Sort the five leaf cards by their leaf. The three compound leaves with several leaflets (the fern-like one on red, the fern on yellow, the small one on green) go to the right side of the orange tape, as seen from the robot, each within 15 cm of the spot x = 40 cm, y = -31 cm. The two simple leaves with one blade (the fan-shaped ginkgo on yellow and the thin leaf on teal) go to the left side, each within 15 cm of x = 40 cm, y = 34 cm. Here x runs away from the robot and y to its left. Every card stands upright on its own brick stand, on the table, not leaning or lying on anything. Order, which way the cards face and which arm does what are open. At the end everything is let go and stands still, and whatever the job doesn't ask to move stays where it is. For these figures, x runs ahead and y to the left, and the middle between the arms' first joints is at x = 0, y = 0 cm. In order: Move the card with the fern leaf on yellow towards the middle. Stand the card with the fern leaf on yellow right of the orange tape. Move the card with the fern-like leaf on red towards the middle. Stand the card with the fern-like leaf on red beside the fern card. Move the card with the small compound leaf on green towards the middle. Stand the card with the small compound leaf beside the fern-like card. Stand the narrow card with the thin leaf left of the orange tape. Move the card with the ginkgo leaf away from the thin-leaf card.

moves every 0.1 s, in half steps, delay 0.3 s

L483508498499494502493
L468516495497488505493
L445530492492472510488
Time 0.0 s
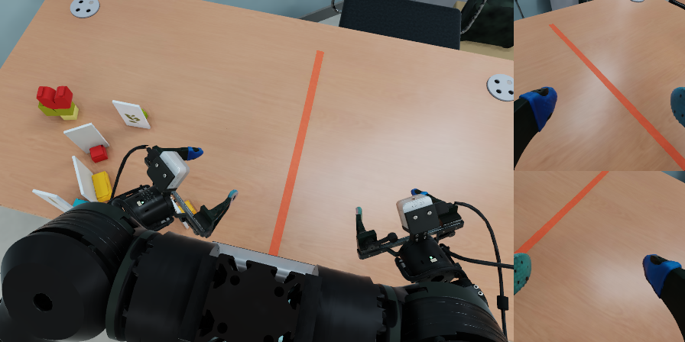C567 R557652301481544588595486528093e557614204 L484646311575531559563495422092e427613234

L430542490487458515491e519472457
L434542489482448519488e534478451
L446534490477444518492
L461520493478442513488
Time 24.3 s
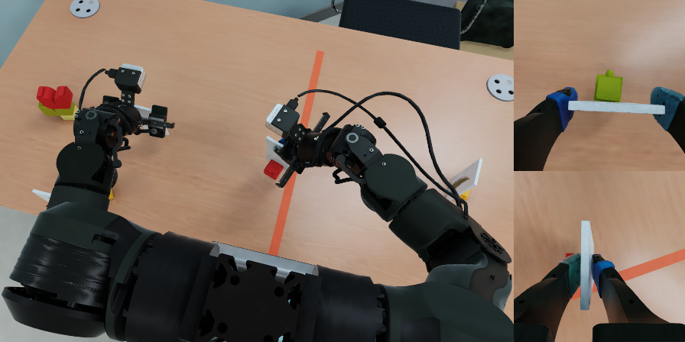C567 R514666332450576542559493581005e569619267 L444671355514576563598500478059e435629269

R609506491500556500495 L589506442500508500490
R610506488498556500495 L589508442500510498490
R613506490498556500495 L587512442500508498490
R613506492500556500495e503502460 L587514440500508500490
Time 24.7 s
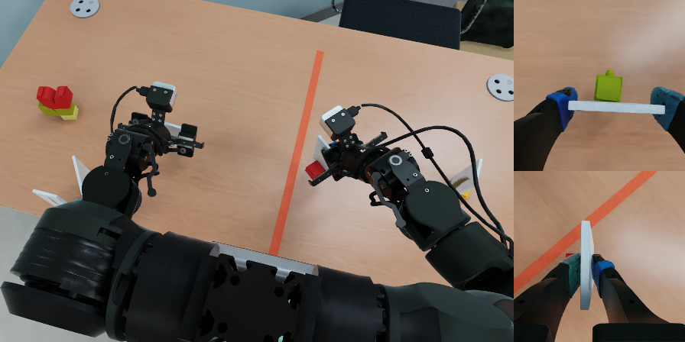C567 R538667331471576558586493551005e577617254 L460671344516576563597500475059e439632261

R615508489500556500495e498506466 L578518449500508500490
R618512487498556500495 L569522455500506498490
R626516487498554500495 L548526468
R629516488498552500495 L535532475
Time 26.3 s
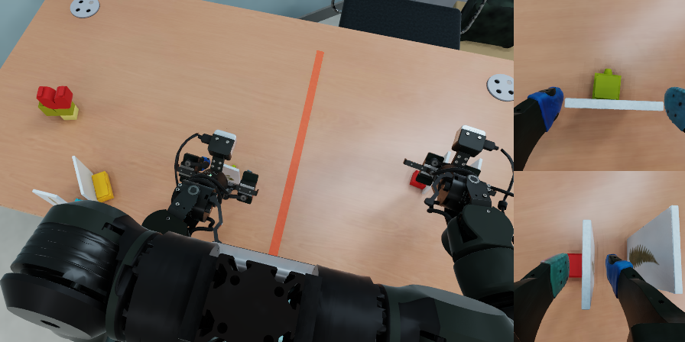C567 R599678326531576557591494459029e577619247 L485682328520576561595500469082e449634251

R498504499
R498504499
R498504499
hold
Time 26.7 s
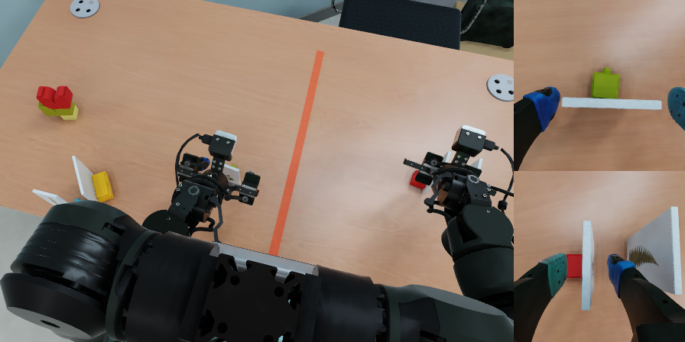C567 R599678327531575558591494459032e577619247 L486682327521577561595500468087e449634251

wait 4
R500480500 L498488490
R500462500 L493476481
R496438501500490500500 L479460472500494502500
R492422502500484502500 L465448465500488502500
R460430503502476501500 L439444467502480501500
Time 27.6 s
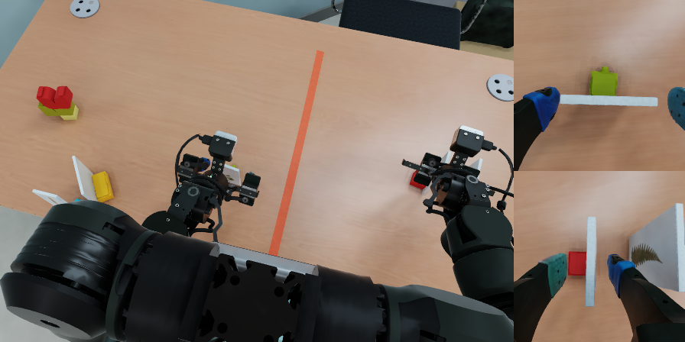C567 R598677326531576557591494460032e577619247 L486681326521577561595499468087e448634249

R423446504502470501500 L417444472502472501500
R389470500501460504500 L400452476500464502493
R376484496499454504500 L394454478502462501493
R373496493499450502500 L391460483501458504488
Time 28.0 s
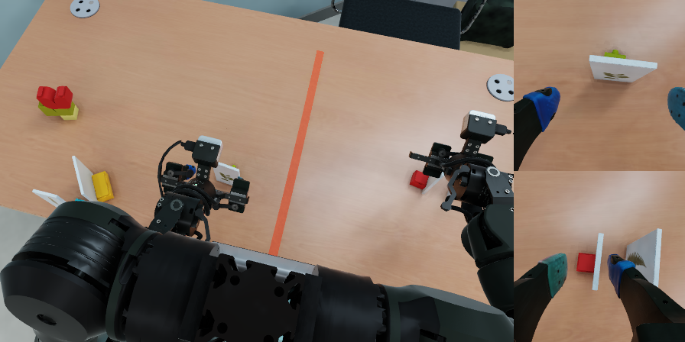C567 R593664327523575561596494471032e582614243 L478672319515577562597499477087e444629241

R373500495499448502500 L393462484501454504491
R373504495497448505500 L399464489503450503488
R374502499499448504500e478526522 L402468486500448502491
R377498500501448504500e475528526 L407470487500448502488e537512491
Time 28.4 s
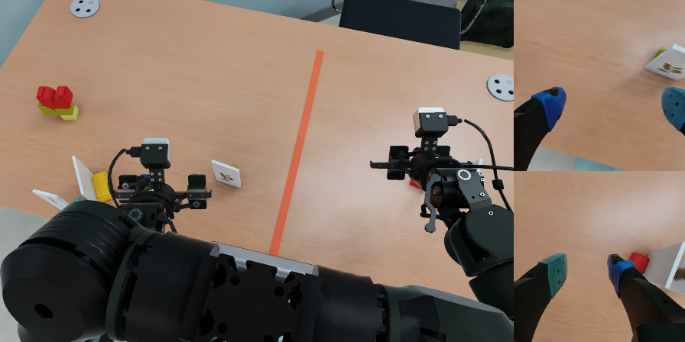C567 R572661327505575566600496498032e582613242 L460665315500577564600500501077e441623233

R376500498499448506500 L409470489501446504491e544522502
R379500500499448504500 L413470490502444501488
R381500499499448502500 L416468493504444501491
R381502499498450500500 L418472493503444503488e531536544
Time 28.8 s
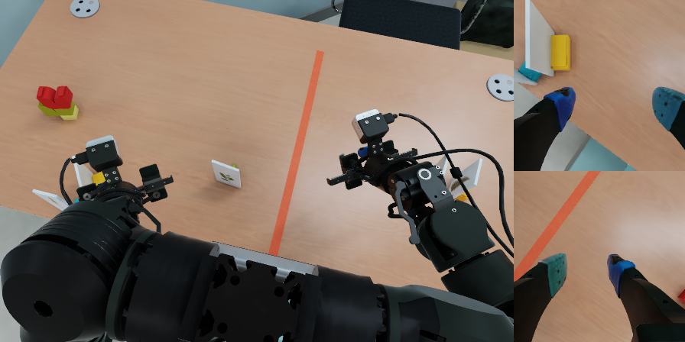C567 R547663326478576561594499535032e579617246 L441660311476577559594502535062e444622229

R381502499498452500500 L420474492501444504491e534540558
R379506500498454500500 L423482489501442498488
R379510502498456500500 L420482490502444500491
R391514501498464499500e428514552 L424488493500454502500
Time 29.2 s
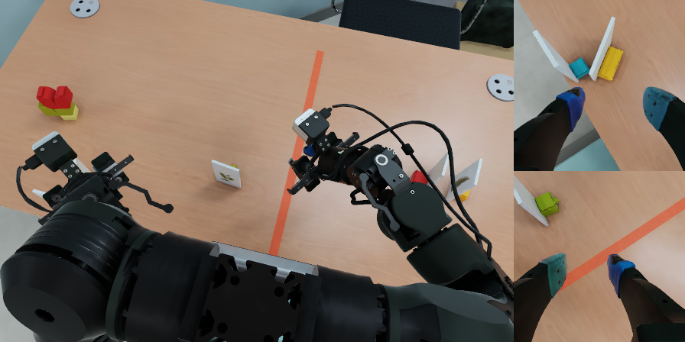C567 R518663325453575545571503570032e571622257 L422654309452576543569504572044e450629236

R406518502500472498500e432510543 L435494493502462501500e521520563
R439524502498484499500 L454504495502476500500e529516546
R466524504500494498500 L469514497501488498500
R491516506 L483512496
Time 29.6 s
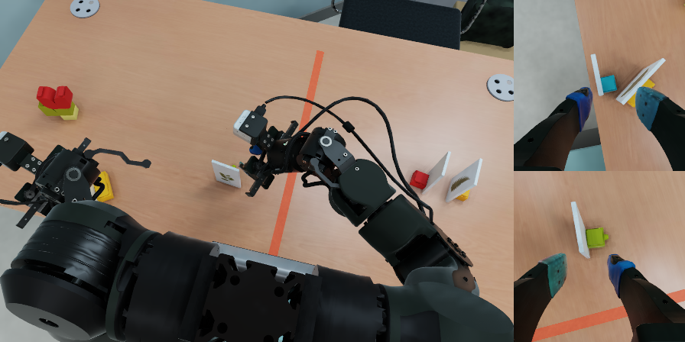C567 R493665325441575529548504588032e559625268 L408651307439576524541504591034e451634247

R499504502 L493504496e510502508
Le510502508
hold
L497500497
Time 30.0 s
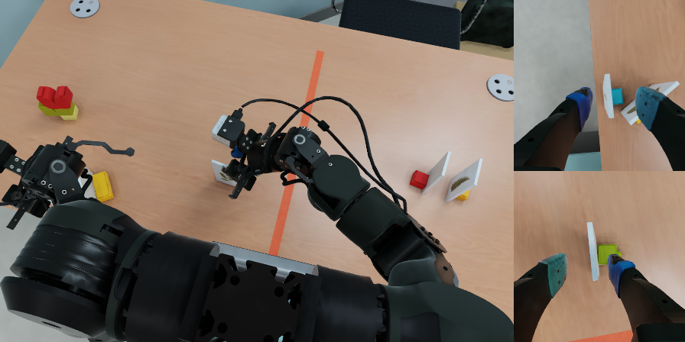C567 R487669325440576525543504590032e552626271 L402653307438576520534503594034e454636252

L497500497
L497500497
hold
hold
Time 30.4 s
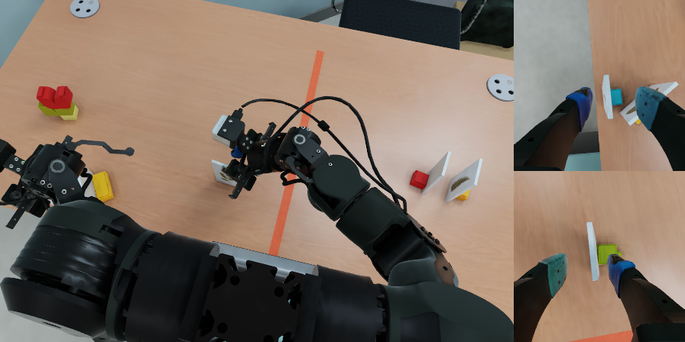C567 R487669325440576525544504590032e552626271 L402653307438576520534503594034e455636253

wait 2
R495518503500498500500 L500520498
R487534507 L497538495
R485550506498498500500 L495560495e539504507
R485558506 L487568497e539504516
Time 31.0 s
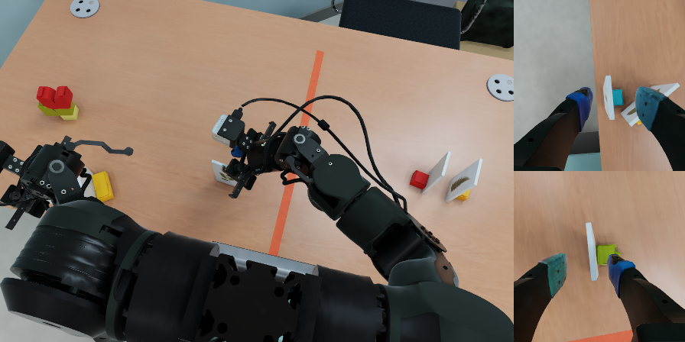C567 R487669326440576526543504590032e552626272 L402653307437576520533503594034e455636253

R493552504 L495558503
R496538501 L494538501
R498518500500500498467e496494511 L496518501500498498466
R500506500500498498467e502494510 L500508500500498498466
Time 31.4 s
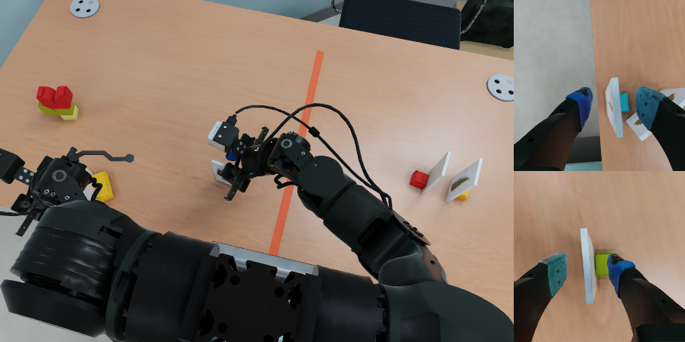C567 R483678327439575525542504591032e547626273 L399663306437575519533503594034e461636254

R500500502502500500482 L500500502500500500481
R504504501500502498495
R501504498498500500495
R503504497498500500495
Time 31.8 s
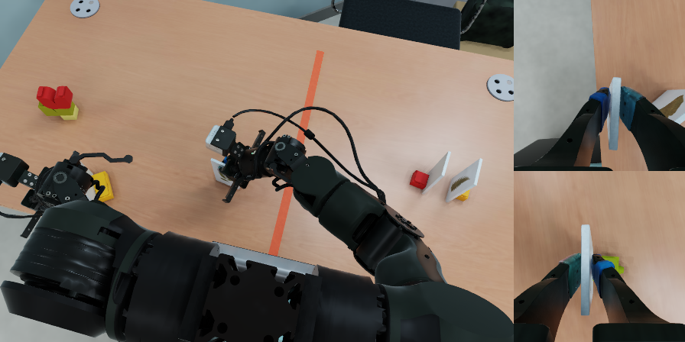C567 R482681327439575525541504591005e546625275 L399667306438576518532504595005e461637254

R510490500 L497488505
R515474501 L492478508
R534462504500510500495 L485462516
R547454509500518502495 L478444522e486502536
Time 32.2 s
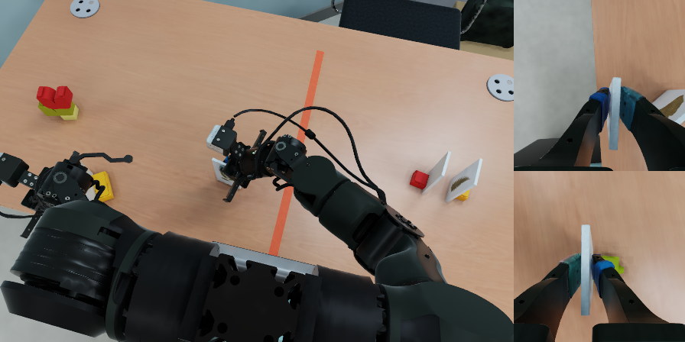C567 R483681328439576525542504591005e546625275 L399667306438576518532504595005e461637254

R545464508502518501495 L482448519e495502538
R534478504500514502495 L487462515
R514490499499506502495 L493480506
R507496503 L495488503
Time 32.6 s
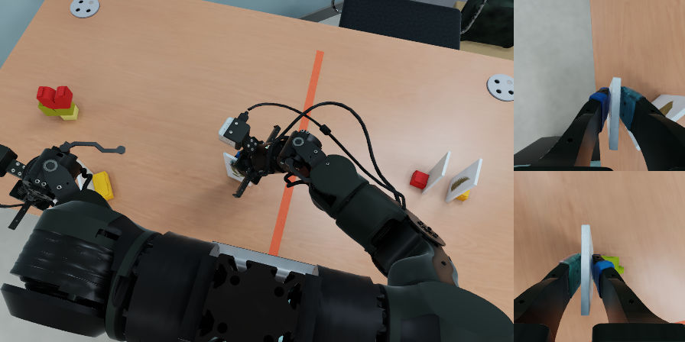C567 R489676328442577527547504588005e552625273 L397662308439577517532505595005e459637258

L498494499
L498496499
L498496500
L498496500
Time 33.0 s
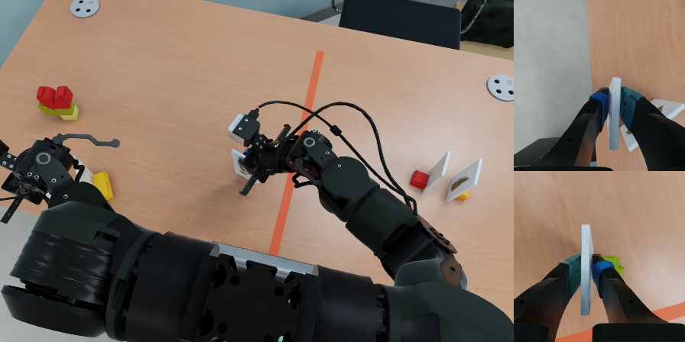C567 R493673328443576531552504586005e555625271 L396658310439577518532504595005e458637261

L498496500
L498496500
hold
hold
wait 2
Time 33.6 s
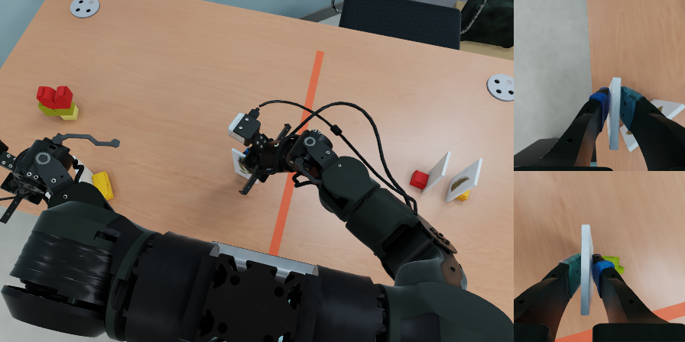C567 R493673329443576531552504585005e556625271 L396657310438577518532504595005e457637262

R516496500500508500495 L493484506
R533492502502516500495 L486468511
R565488507502530500495 L478444530
R586486508500542502495 L477434542e477486577
R603490511500550500495 L480446564502504501496e491482591
R603496509500554500495 L494472578503504495496
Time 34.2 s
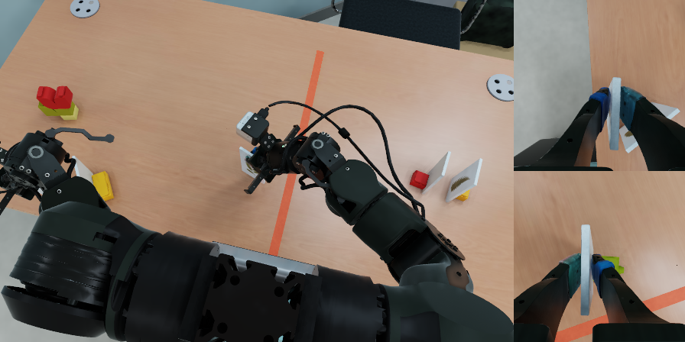C567 R499672329446576536559504580005e558625268 L394653311438577517532504595005e455636265

R601498509500556502495 L504500594501512496496
R601502509500556502495 L512518610500520498496
R601502511502556501495 L528536617497524497496e519474561
R599502511502558501495e498510467 L538540618497526497496e524472560
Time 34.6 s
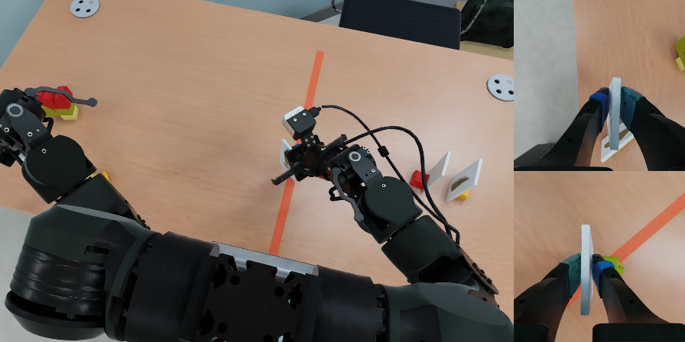C567 R520671332463577553585504553005e566625259 L390643324438576520534503594005e452633280

R603502511502558500495e494510473 L559544618499528496496
R605504510502556500495 L574548612499530496496
R608510512500554500495 L584548603497530497496
R613516510500556500495 L590548596497528497496
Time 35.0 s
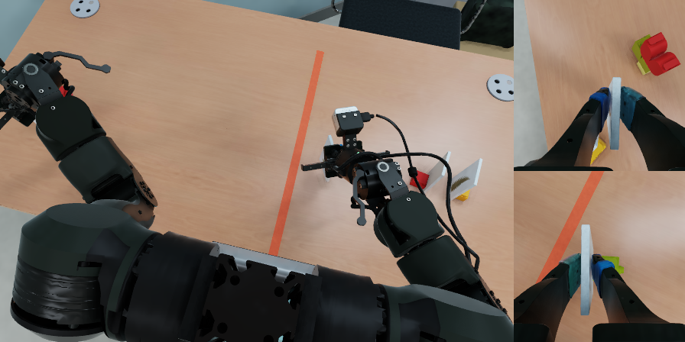C567 R542671334488576564599504514005e568626252 L393647346440575529547504588005e453627291

R603522511500548500495 L580556576497524497496
R587528512502540501495 L565562559497518497496
R556532509502526500495 L538558530497510497496
R529534508500516500495 L524550513497508497496
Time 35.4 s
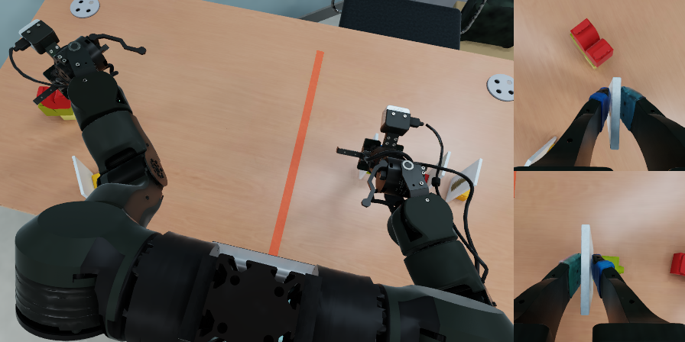C567 R564674335513576563597503476005e567627251 L407656366447575539563503578005e457623298

R505530505500506502495 L511538502
R499520506e479510507 L504526499
R497510505502500500529e484508504 L502512501500500500530
R494508501500500500529 L506508499500500498530
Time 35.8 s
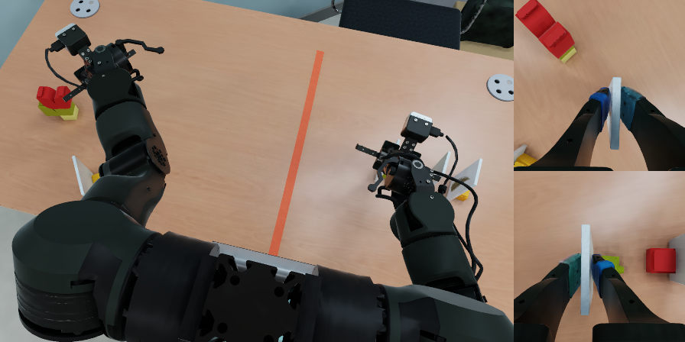C567 R575680336524576560592503460005e565628253 L414666372451576542568504573005e458620301

R496506499498500500520 L506506499500500498521
R494502501 L506506499
R495500503 L506506499
R494500501 L506504499
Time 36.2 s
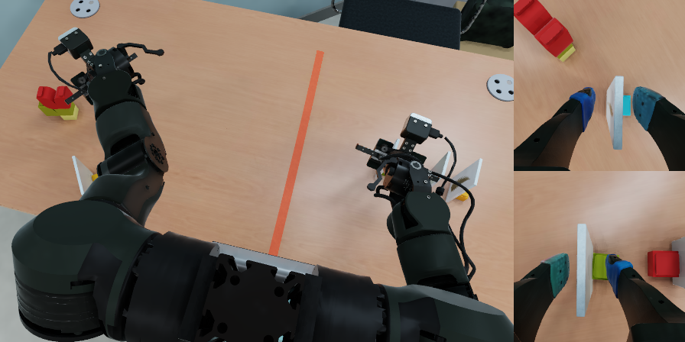C567 R575682336524576560591503459031e563629254 L413668372451576542569504573031e457619302

R496500501 L504502499
L502502501
hold
hold
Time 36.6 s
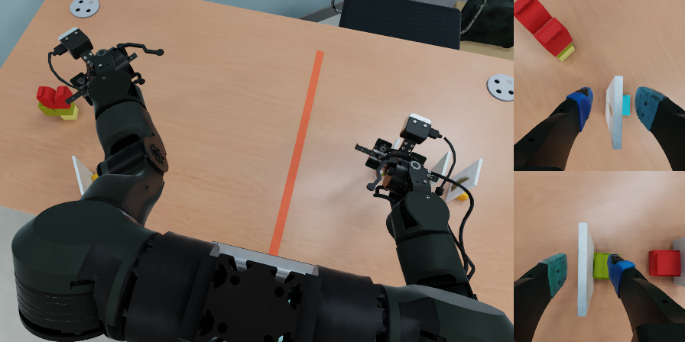C567 R575682336524576560591504459032e563629254 L414668372451576543569503573034e457619302

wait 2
R497480495 L503484497
R496458491 L507464494
R496442484 L509434494503506503500
R496438476 L512424489501510504500
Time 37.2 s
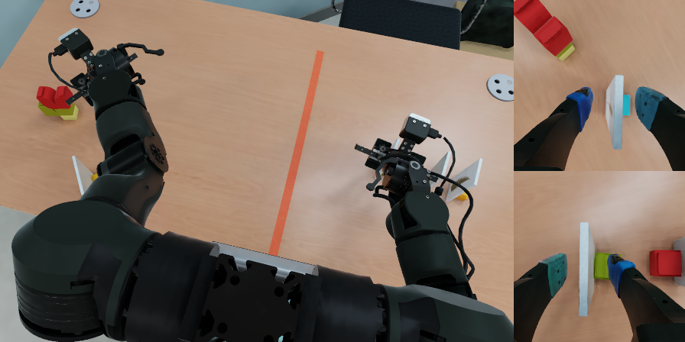C567 R574682336524576560591504459032e563629253 L414668372452577542568503573034e458620301

R489438462 L506436474503512503500
R483440453e505500452 L501454461503514503500
R481458453e493506452 L494484421501518504500
R483472461 L490496398501522504500
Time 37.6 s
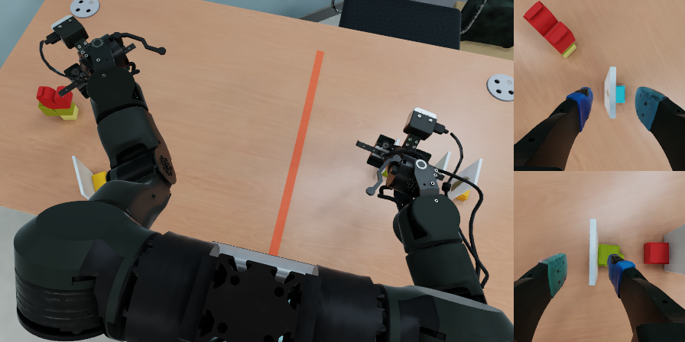C567 R572671333524576560591504459032e566627249 L416657369454577544571502570034e460623297

R489488478 L479510376499524502500
R500494490 L476514372501528504500
R507498494e478512493 L473522369501526504500e471524361
R507500496e472516494 L475528368499524504500e470506357
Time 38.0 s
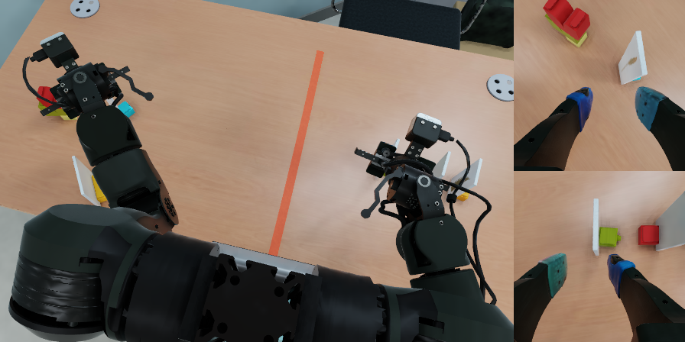C567 R569664325523576561591504460032e566628242 L416654354461577551581502558034e459632283

R497504497 L472528383497520507500
L477530403497514505500
L485532438499508502500
Re475512498 L489530463e487486454
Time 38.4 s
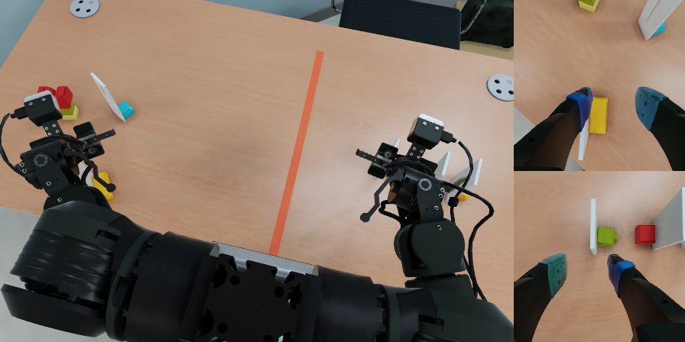C567 R569663324524576561591504459032e563629240 L412659329472576558591502541034e455636258

Re475512498 L497518486e485490473
L500512492
hold
L503500503
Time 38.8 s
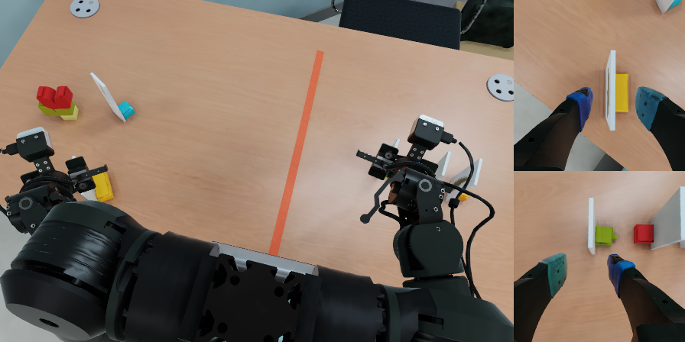C567 R570663324524576560591503459032e562630240 L409665318473576560593503537034e455634245

hold
hold
hold
hold
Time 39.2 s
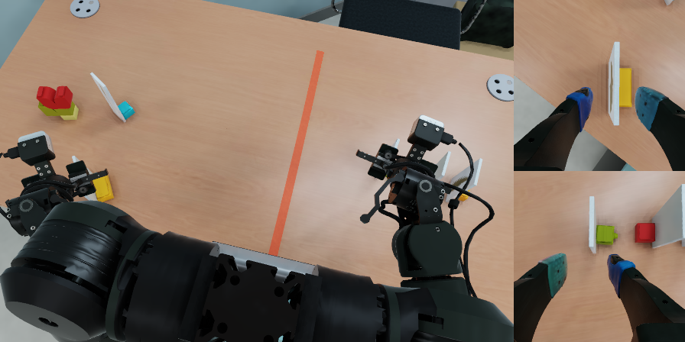C567 R570663324524576560591504459032e561630240 L409666317474576559593504537034e454634244

hold
hold
L499518506
L499534515
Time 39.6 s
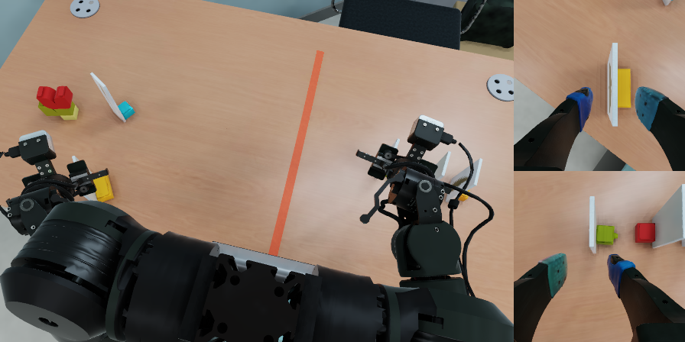C567 R569663324524576560591504459032e561631240 L410666317474576559593504536034e454634244

L497554515498502499500
L496562519e480500511
L496554511e479498505
L499540504
L499518502498500500466
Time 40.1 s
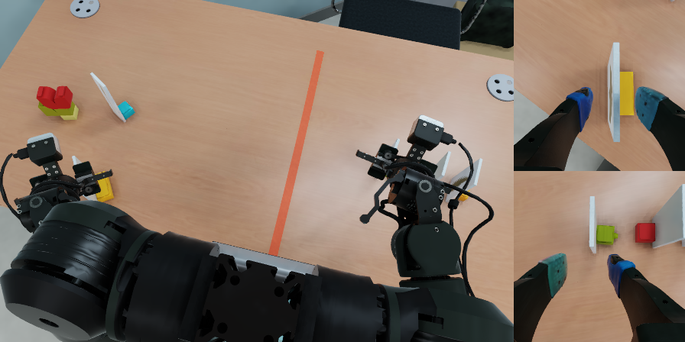C567 R569663324524576560591504459032e561631240 L409673320474576560593504536034e453634246

L500506500498500500466
L500498502500500500481
hold
hold
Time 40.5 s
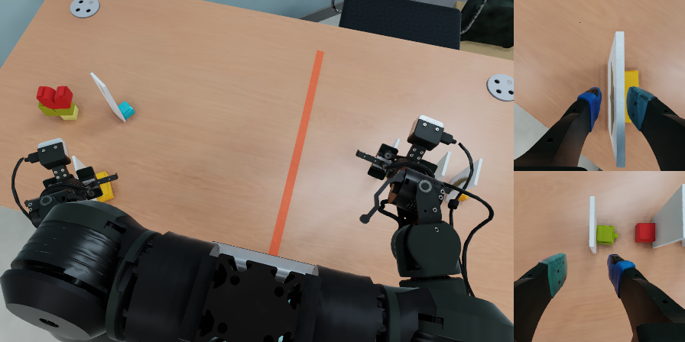C567 R569663324524576560591504459032e561631240 L408680321474577559593504535012e451634247

hold
L504484507
L509472512
L517456527
L525450537504498501496
L526458539e491502514
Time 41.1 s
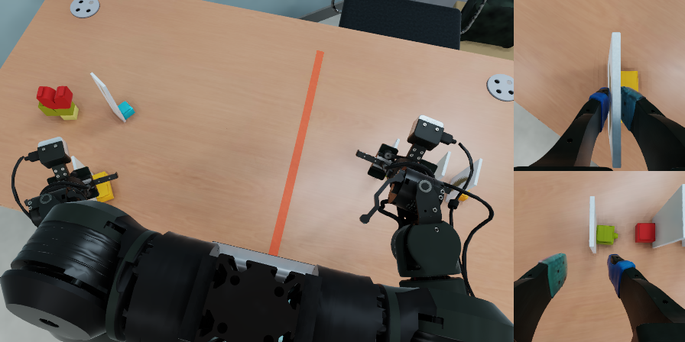C567 R569663324524576560591504459032e561631240 L409679321474578557593504536005e451634247

L524472533502498500496e489500513
L514488517
L506494509
hold
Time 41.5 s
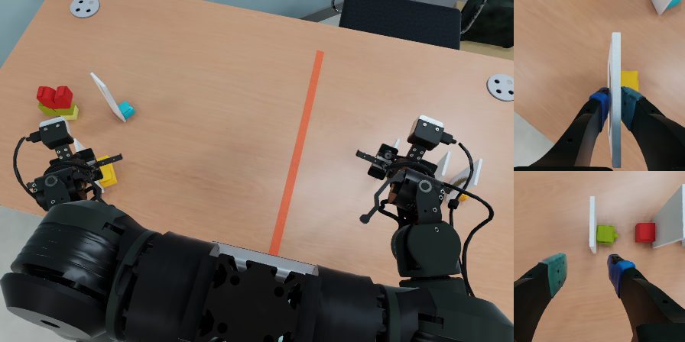C567 R569663324524576560591504459032e561631240 L413671327473577558592504538005e451635250

hold
L512492518
L524488533500498502496
L548494565504496501496
L562504580502494500496
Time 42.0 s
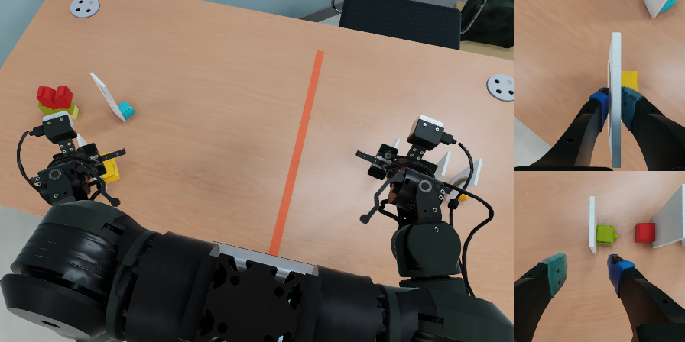C567 R569663324524576560591504459032e561631240 L414670329473577557592504538005e451635252

L565524577501496496496
L554536563499496496496e514500552
L535548535e505498532
L521550518498498500496
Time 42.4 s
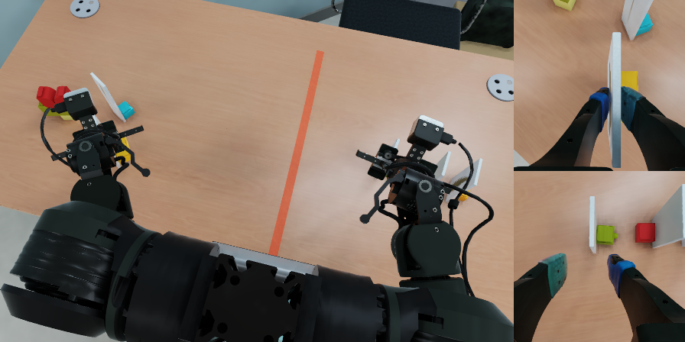C567 R569663324524576560591504459032e561631240 L422669342469576558591505542005e453636261

L503542505
L506532501
L506518499500500498530
L506508499500502498530e493500497
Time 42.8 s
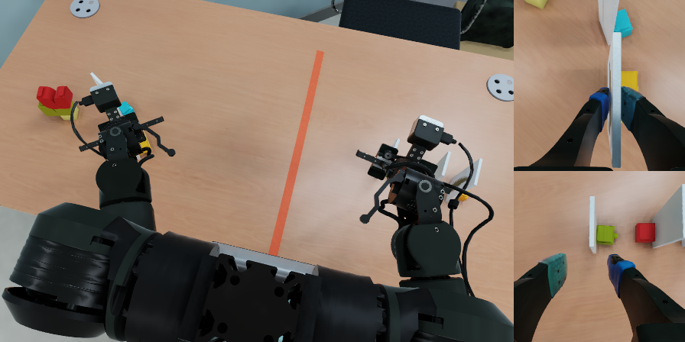C567 R569663324524576560591504459032e561631240 L428677349468576557589505544005e455636268

L504502501500502498521e491500498
hold
hold
L501504498
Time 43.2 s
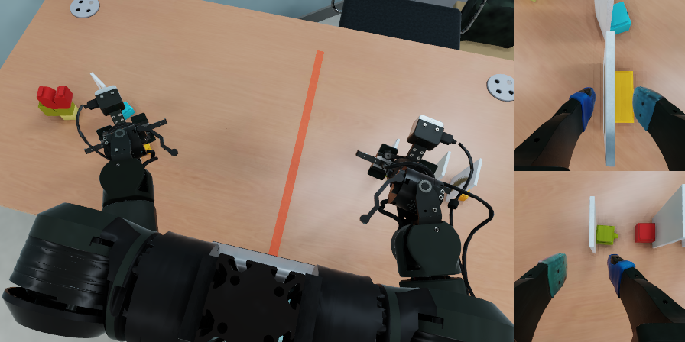C567 R569663324524576560591504459032e561631240 L429680349469576557590504544031e456636268

L501504498
L501504498
hold
hold
hold
